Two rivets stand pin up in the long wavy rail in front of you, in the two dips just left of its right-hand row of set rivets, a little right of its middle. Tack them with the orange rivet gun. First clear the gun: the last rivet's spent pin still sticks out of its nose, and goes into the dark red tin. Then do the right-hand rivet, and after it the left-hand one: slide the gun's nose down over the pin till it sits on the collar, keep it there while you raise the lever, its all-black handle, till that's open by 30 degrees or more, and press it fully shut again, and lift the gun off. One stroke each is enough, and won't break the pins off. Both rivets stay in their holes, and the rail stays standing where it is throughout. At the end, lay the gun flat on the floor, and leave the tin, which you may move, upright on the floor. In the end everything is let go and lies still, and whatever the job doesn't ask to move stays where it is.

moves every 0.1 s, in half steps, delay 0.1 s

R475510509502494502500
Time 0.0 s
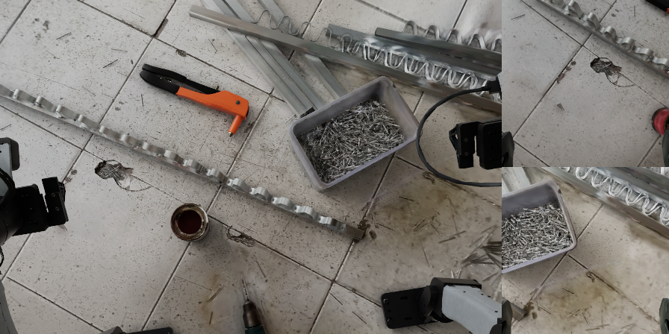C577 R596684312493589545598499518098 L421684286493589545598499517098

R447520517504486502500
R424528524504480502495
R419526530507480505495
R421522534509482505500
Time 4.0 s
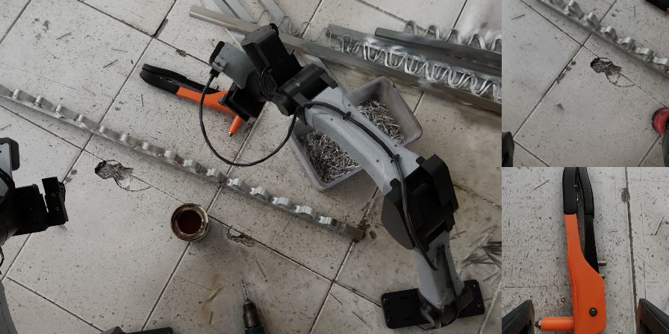C577 R493731348443578527544501590069 L421684286493589545598499517098

R446542513505488507500
R457528508503490504500
R463518507503492506500
R467512506505492507500
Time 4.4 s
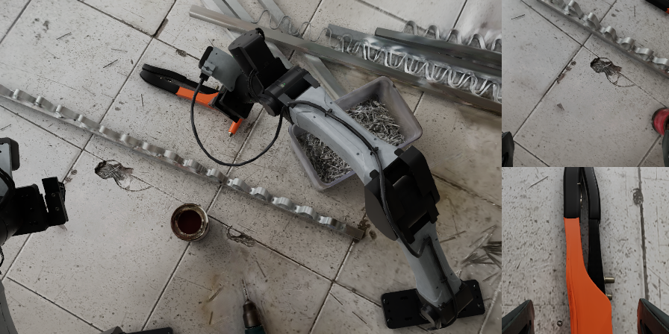C577 R488738349442577526542501591069 L421684286493589545598499517098

R469514504503494506500
R471520502501494504500
R472522500501494504500
R474518501501494504500
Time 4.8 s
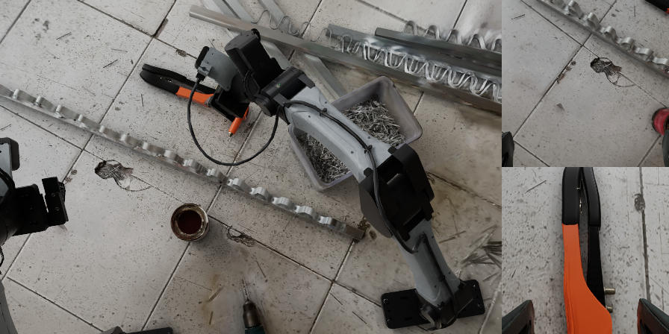C577 R486741350442577526541501591069 L421684286493589545598499517098

R476514501501494504500
R475514503501494504500
R478510501501496504500
R480506499501496504500
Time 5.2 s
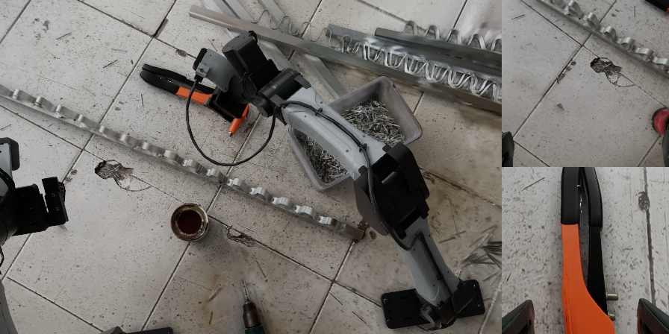C577 R485743351441577526541501591069 L421684286493589545598499517098

R480502497501496504500
R482502498501496504500
R484504498
R486504496
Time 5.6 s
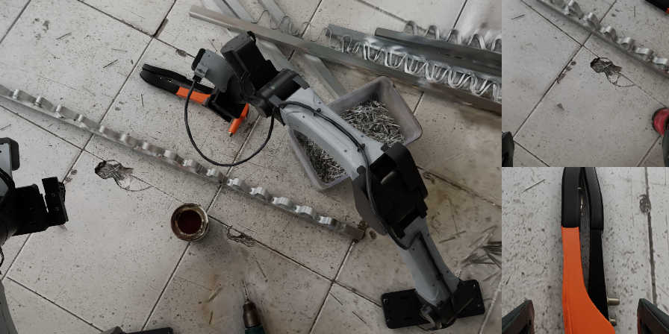C577 R484743351441576526541500591069 L421684286493589545598499517098

R490502497
R494498499
R498496500
R500498502
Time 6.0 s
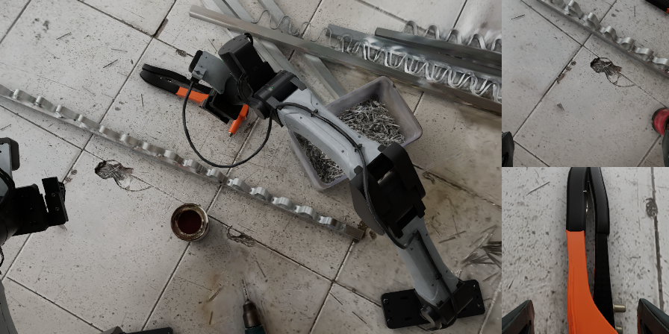C577 R483744350439575526539501592069 L421684286493589545598499517098

hold
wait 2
R496510503
R491518505
R483534508500500498495
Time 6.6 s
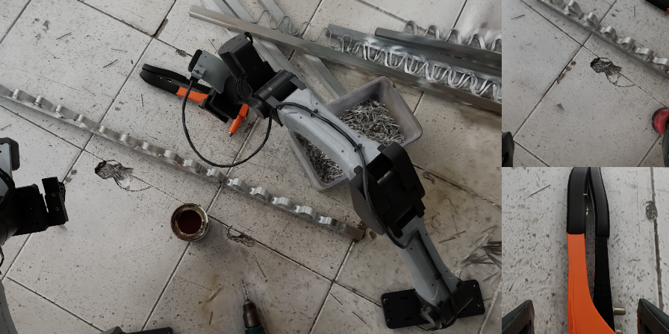C577 R482744351439575526539501592069 L421684286493589545598499517098

R477546509498500498495
R473546509500500498495
R475542509
R481530506
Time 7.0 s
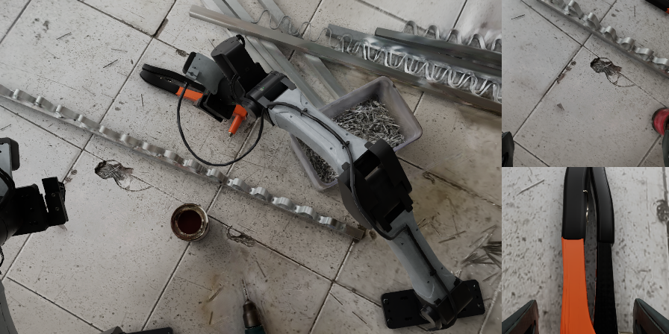C577 R478752352439576524538501592062 L421684286493589545598499517098

R485518510502502500495
R489512511502502500495
R489512511
R489514509
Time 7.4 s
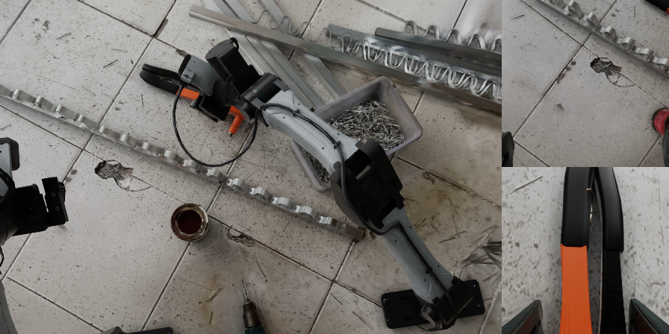C577 R475755353438575524538501593058 L421684286493589545598499517098

R489518505
R492520503
R496518499
R500514500497504496500
